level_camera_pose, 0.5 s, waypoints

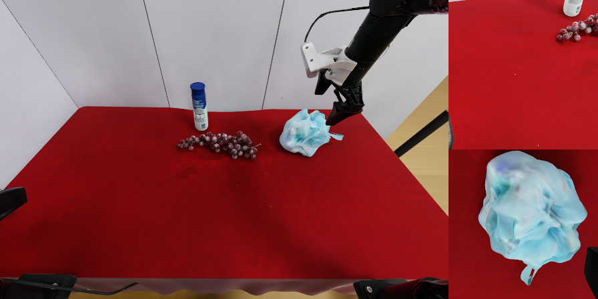R 258 254 384, -2 98 18, 3 -18 98, 100. L -299 197 106, 14 54 83, 99 -2 -16, 100. Camera 455, 1 74 67, 100 -1 0
R564563346498598518503482598100 L425549277514554583599498484100

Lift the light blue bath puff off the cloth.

R564568354499599516481484597100
